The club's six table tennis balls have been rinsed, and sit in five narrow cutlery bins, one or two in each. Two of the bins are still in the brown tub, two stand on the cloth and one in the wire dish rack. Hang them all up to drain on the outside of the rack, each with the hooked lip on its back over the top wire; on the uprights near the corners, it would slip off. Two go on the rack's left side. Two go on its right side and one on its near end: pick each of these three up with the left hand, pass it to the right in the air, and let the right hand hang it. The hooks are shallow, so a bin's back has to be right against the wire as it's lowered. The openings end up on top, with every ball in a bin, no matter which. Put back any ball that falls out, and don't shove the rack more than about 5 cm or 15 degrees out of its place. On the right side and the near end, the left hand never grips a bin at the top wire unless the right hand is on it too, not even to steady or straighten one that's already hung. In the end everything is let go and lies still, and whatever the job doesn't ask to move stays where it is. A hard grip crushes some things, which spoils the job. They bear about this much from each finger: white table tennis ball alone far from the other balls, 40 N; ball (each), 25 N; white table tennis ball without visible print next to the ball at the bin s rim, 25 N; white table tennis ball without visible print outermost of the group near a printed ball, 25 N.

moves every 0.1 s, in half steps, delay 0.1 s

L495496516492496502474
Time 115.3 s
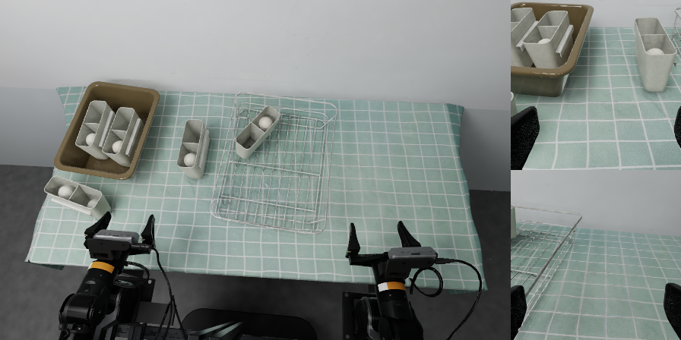C567 R571686293500526597600493502100 L426693300508535593600499491100

L488492533484492505474
L479480557476490507486
L470468574474488509500
L475472561482490507500
L471478562482494505500
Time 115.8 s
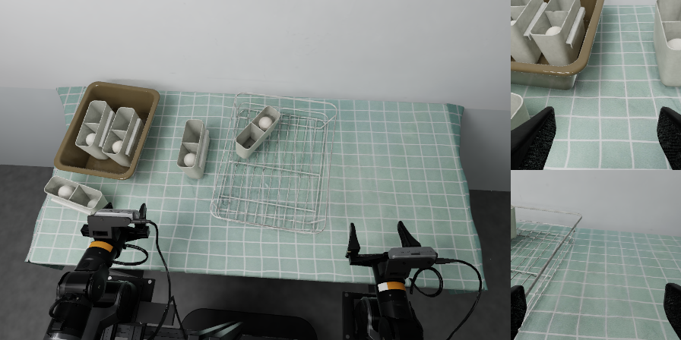C567 R571686293500526597600493502100 L423692307501550587600503498074

L466484566476496501500
L460484572474496501500
L458486574474500499500
L456492573474502497500
L454496571472504498500
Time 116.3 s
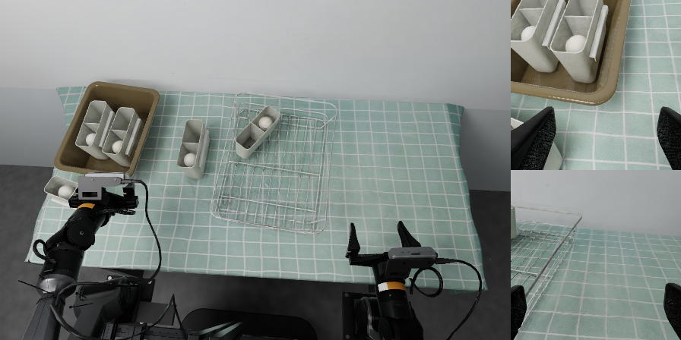C567 R571686293500526597600493502100 L415689321495564577600506501074

L469498550480504497500
L467500550480504495500
L459502552476506495500
L447500561474508495500
L462502544480506497500
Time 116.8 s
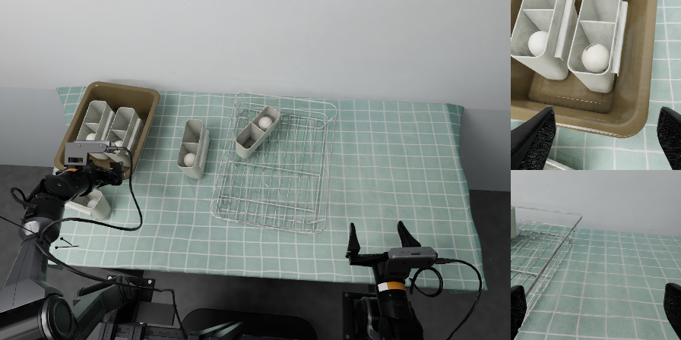C567 R571686293500526597600493502100 L406689333498576565600504498074

L462504542482506495500
L455506549480508495500
L445504557478508493500
L460504542482506495500
L462506538484506495500
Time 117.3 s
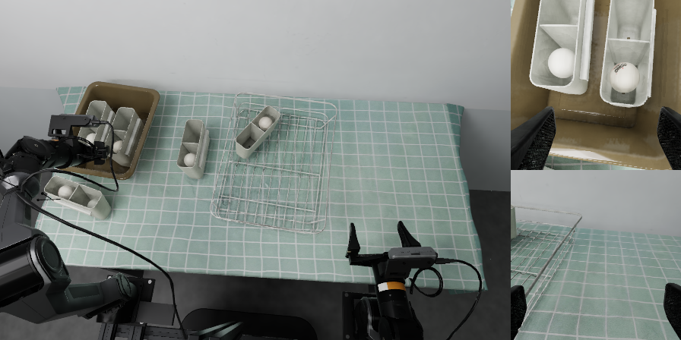C567 R571686293500526597600493502100 L396689344503584554600501494074

L462508538484506493500
L458506538484506493500
L464506532486506493500
L477504519490504495500
L483504515492502496500
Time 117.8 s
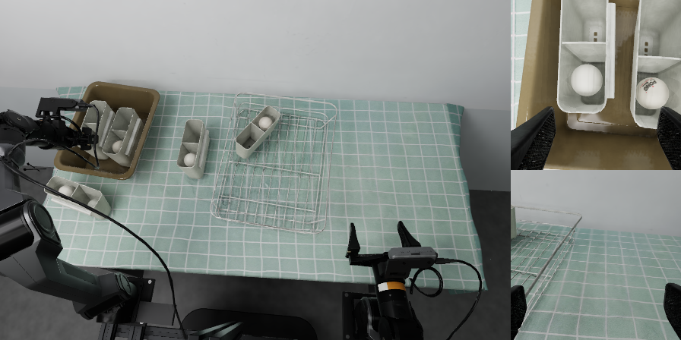C567 R571686293500526597600493502100 L387690352507588546599497490074

L485504515492502496500
L485502515492502496500
L487504513494502496500
L489504511494500496500
L491504511494500496500
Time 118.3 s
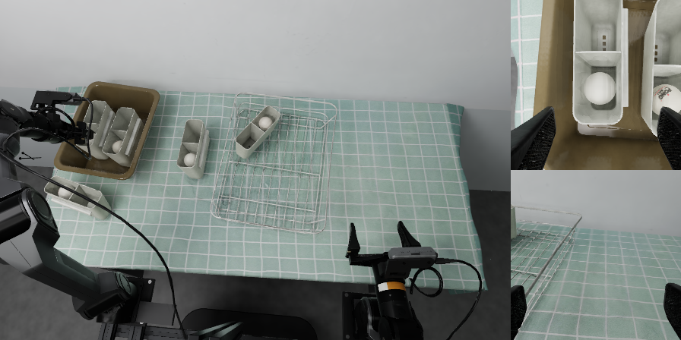C567 R571686293500526597600493502100 L384690355508590543599496488074

L489502511494500496500
L490502509494500496500
L494502504
hold
hold
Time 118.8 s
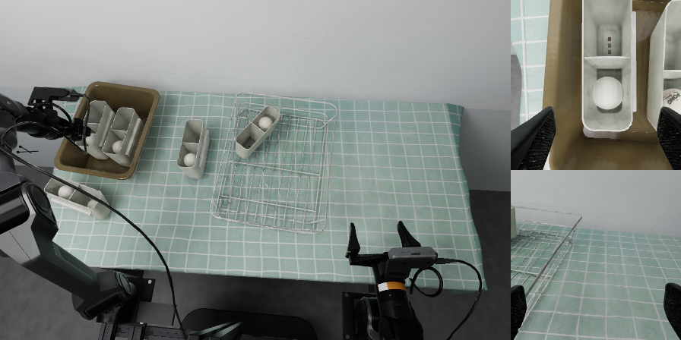C567 R571686293500526597600493502100 L382691357509591541599496488074

hold
hold
hold
hold
hold
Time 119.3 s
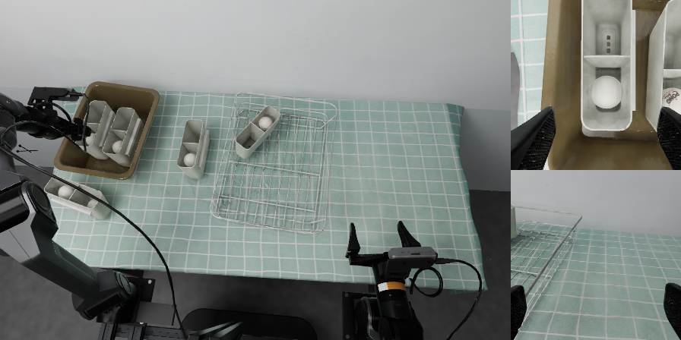C567 R571686293500526597600493502100 L382691357510591540599494488074

R492492500496494498474 L506528504502502498500
R482482501490488497474 L512558507504502498500
R480478501488488495486 L517570509
R470468504485480491500 L513566513
R460462504481474489500 L509556514
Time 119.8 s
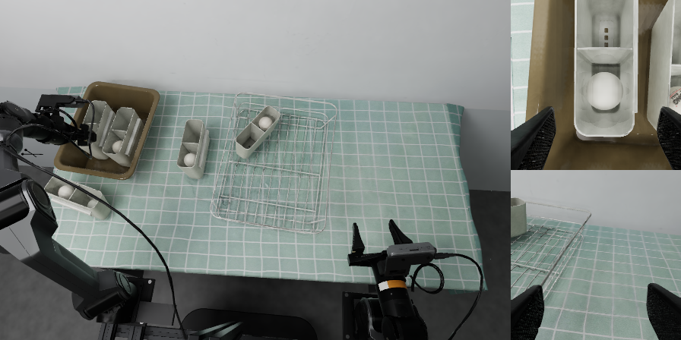C567 R568684293495530595599492508074 L383699357512591539599492489074

R446456505477466487500 L509542514
R442454503475462485500 L511534511
R438458503475460485500 L511524509
R436462501477460483500 L511518509
R436466501479458483500 L508510508504502500462
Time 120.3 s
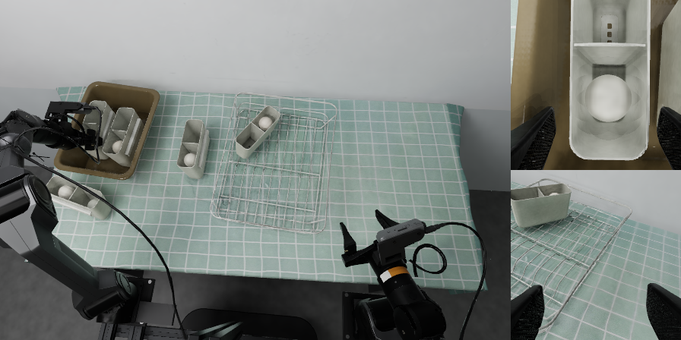C567 R557676294476546585593487534074 L383706358511591540599493489074

R434468500479458483500 L508506506504502500462
R434470498479458483500 L508504506502502502476
R434472496481458483500 L506504504502502502485
R432476494481458483500 L506504504502502502485
R431476490483456483500 L506504502502502502485
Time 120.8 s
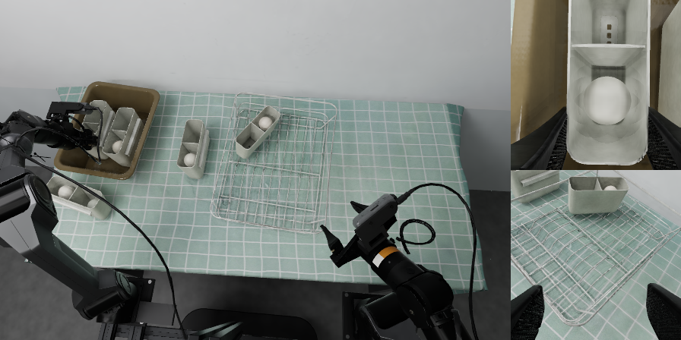C567 R544669293459561568577484561074 L383707358511591541599493488051

R429478488483456483500 L504496502
R429478484485456483500 L502486500
R427480482485456485500 L502466500
R429482480487456485500 L500444498498500498490
R439486481489462487500 L496416498502502502490
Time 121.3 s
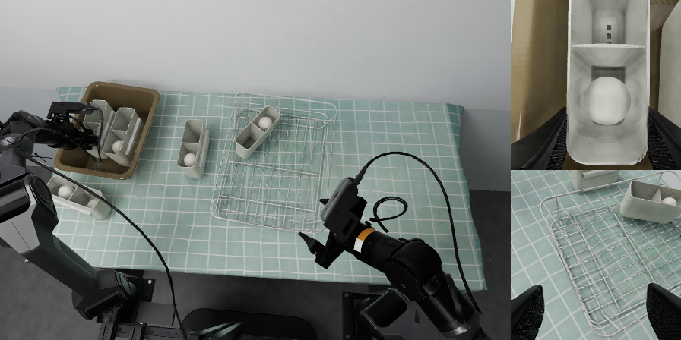C567 R529665291450573546553484583074 L383706359511591541599493488051

R449488483491468488500 L494396494506502504490
R457490484491472490500 L492388492508504506490
R471492490494480492500 L492412492506502504490
R473492489496482492500 L497414490506504504490
R471494490496482492500 L499410486508506506490
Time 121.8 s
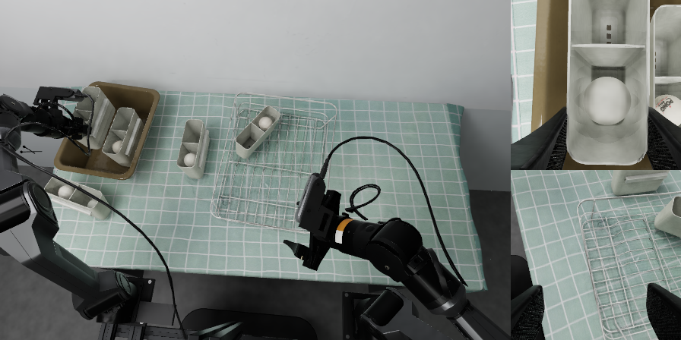C567 R520663288447579531535486593074 L384691359512590543599495484051

R467492490494480492500 L501396484512508507490
R476494493496484494500 L499414486510506505490
R478496493496486494500 L511416483510508505490
R477498491496486494500 L521414479510512505490
R475494491496484494500 L531404476514516505490
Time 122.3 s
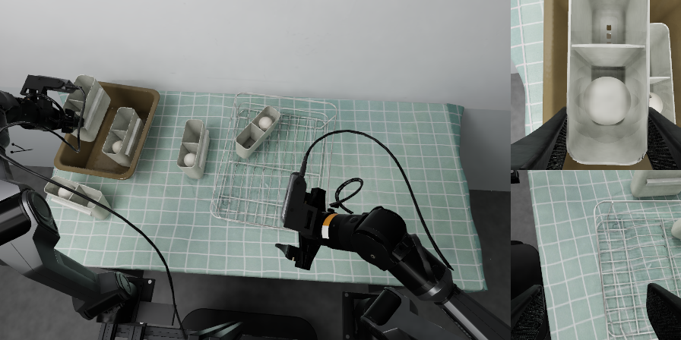C567 R515663287449583523525489596074 L386677357512588547598498479051

R482494493498488496500 L523420481512512505490
R482496495498490496500 L537430478512514505490
R482496493496490496500 L553434473512518505490
R480498495496488494500 L566432466514522503490
R484498495498490496500 L553448473510518501490
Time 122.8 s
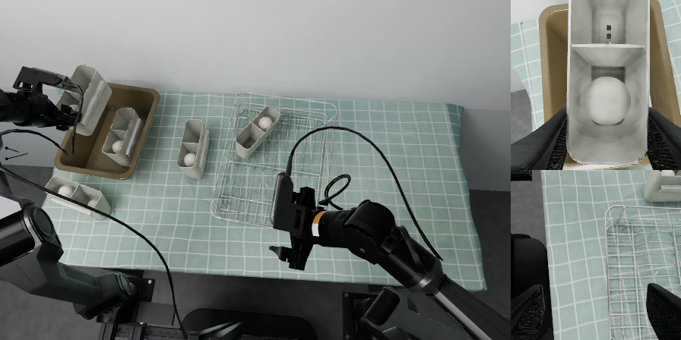C567 R511663286450585518517490598074 L392665354514584552595504469051

R486498495498492496500 L556460469508518502490
R486498497498492498500 L566468462506520504490
R486500497498492496500 L580466456508524504490
R490500499498492498500 L558470467506518504490
R488498497498492498500 L558476463506520504490
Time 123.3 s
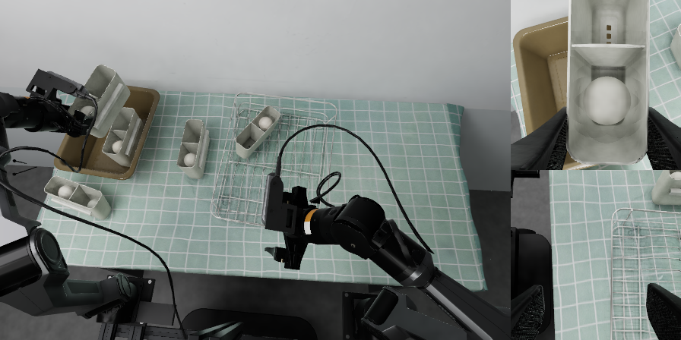C567 R509663285451586514513491599074 L405659348519582554590508456051

R488498497498492498500 L564482456506522504490
R486498497498492496500 L575482450506526504490
R488498497498494496500 L558480463506520504490
R492498496 L558484461506522504490
R496498498 L564488454504524504490
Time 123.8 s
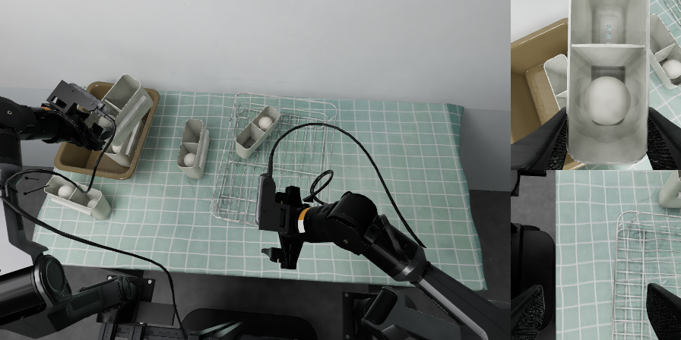C567 R507663284452587511509492599074 L417657341525581553582512444051

L573490446504528506490
L556490459504522504490
L554494457502522504490
L557498451502526504490
L569500442502530506490
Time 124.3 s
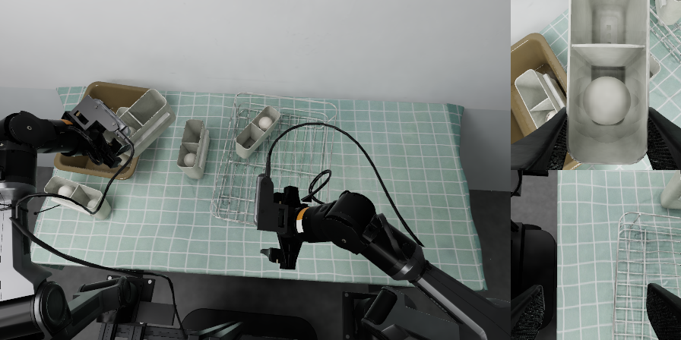C567 R506663284452587510508492599074 L430657333531581550571515431051

L552496455502522506490
L550498453502522506490
L551502447500524506490
L561504441500528506490
L544500454500522504490
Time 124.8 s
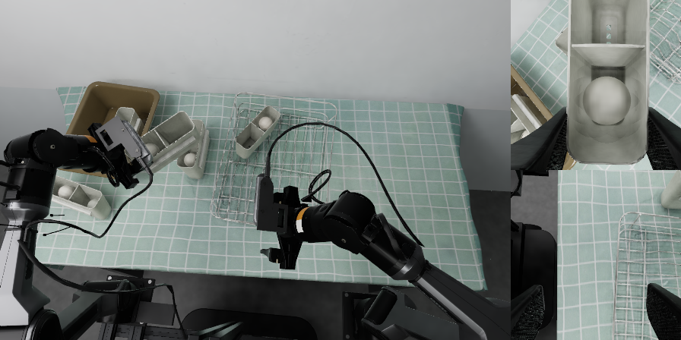C567 R506663284453587510508493599074 L442659324538582544556517419051

L543500452498522504490
L549502445498524504490
L559506435496528504490
L541504450498520502490
L537506448496520504490
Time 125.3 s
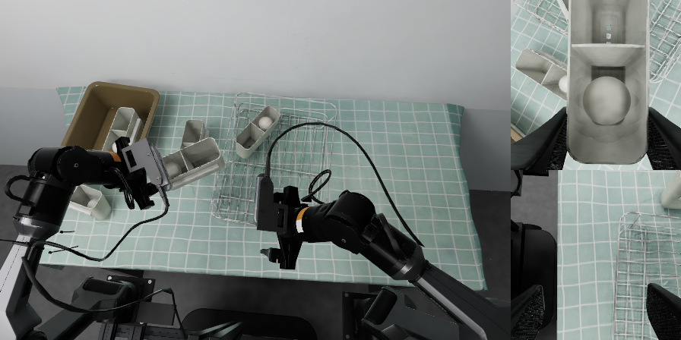C567 R506663284453587510508493599074 L454661314543583535539518410051

L541508444494522504490
L551510435494526504490
L533504452496518502490
L533508450494520504490
L537512446494524504490
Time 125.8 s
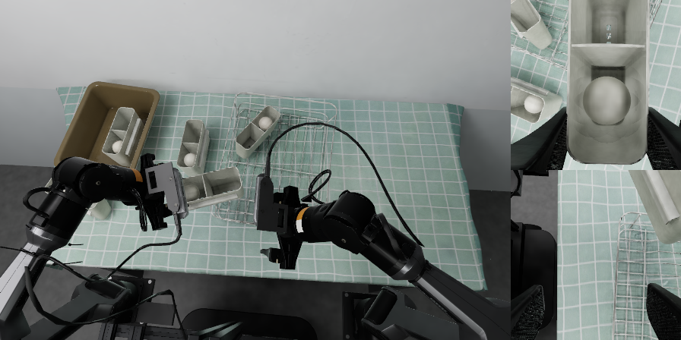C567 R506663284453587510508493599074 L464664304546585524522515404051

L539516442492526504490
L535524448492524504490
L532528458494522504490
L528530468494518504490
L525526479496514504490
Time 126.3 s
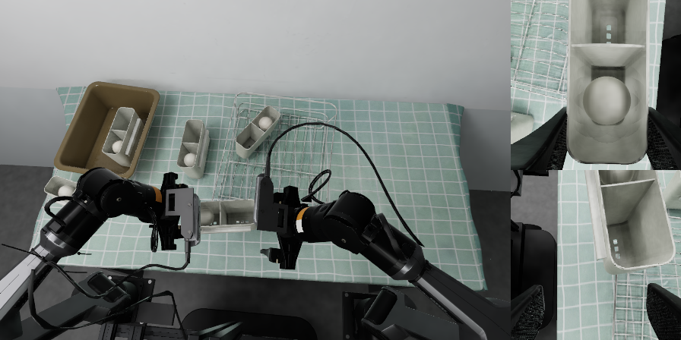C567 R506663284453587510508493599074 L472669293547588511503511401051

L515514489498508502490
L514512493500506500490
L512512495500506500490
L512514495500506500490
L512512495500506500490
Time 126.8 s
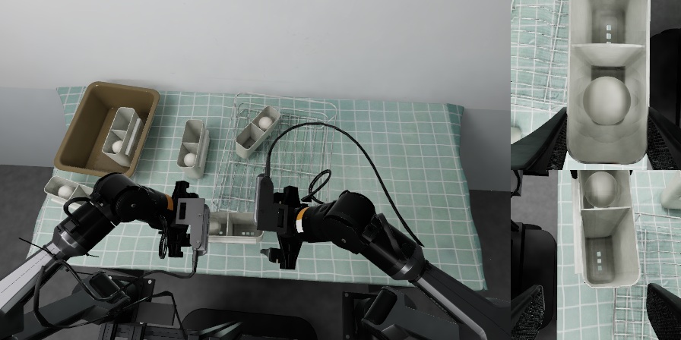C567 R506663284453587510508493599074 L475673290546589506497509400051

L512512495500506500490
L512510495498506500490
L512510495498506500490
L510506497
L506502500
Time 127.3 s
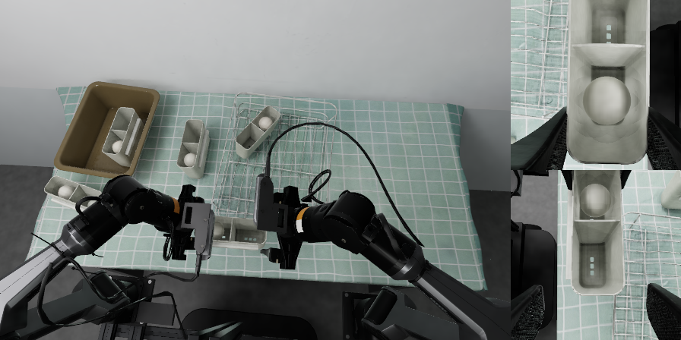C567 R506663284453587510508493599074 L476676288545589504492508401051

L504498502
L504496502
L504496502
L504496502
L502496502
L502496502
L502496502
L502496502
L500496502
hold
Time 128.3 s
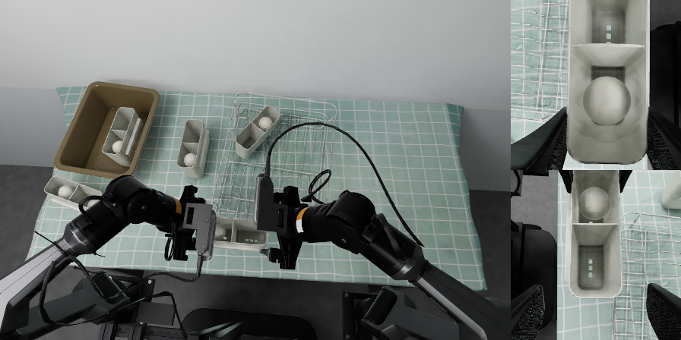C567 R506663284453587510508493599074 L477677288545589503491508401051

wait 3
R492520506500502500500
R485540513498506498500
R475556513498506498500
R471562514
R474552509
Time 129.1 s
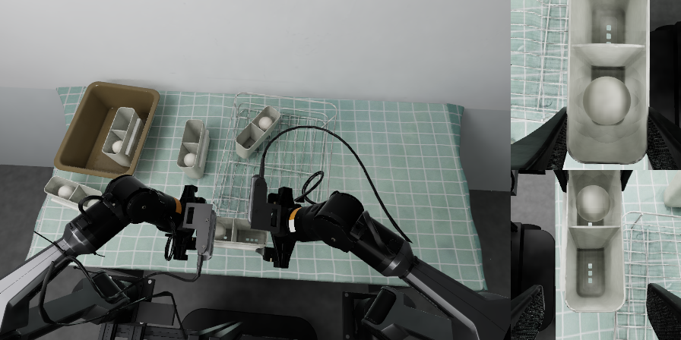C567 R504668285453588510509493599074 L477677288546589503491508401051

R480542507
R488530505
R492522504
R498514502502500500462
R500510502500500500462
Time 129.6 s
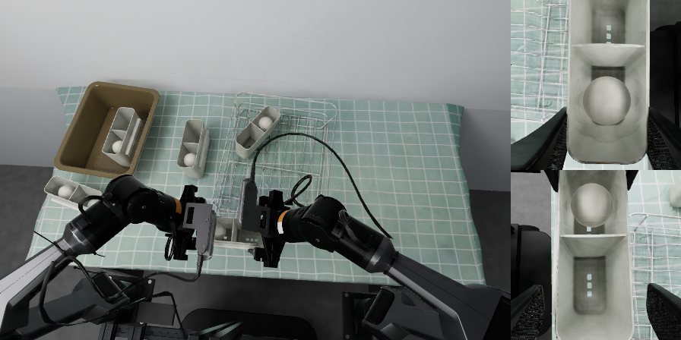C567 R500674286453588510509493599067 L477677288546589503491508401051

R502508502500500500477
R502508502500502500485
R502508502500502500485
R502508500500502500485
R502506500 L502500498500500500523
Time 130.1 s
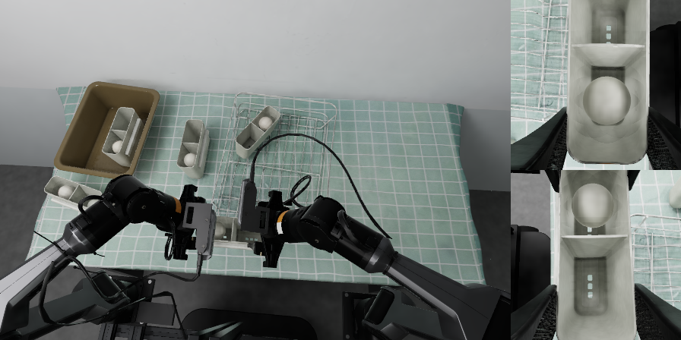C567 R500675286453588511510493599052 L477677289545589503491508401051

R502504498 L502500498500500500523
L502500498500500500517
R498496502
R498494502
R498494502
